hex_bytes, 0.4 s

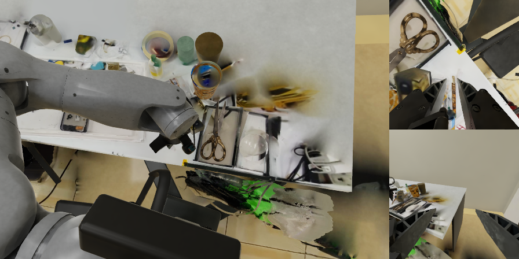R 515 641 -5, -17 27 95, 98 0 17, 78. L -55 822 196, 0 100 1, -76 0 -64, 21. Camera 864, 0 97 26, 100 0 0

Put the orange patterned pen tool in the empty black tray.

8008008008008008000007F280781B800800800BCE
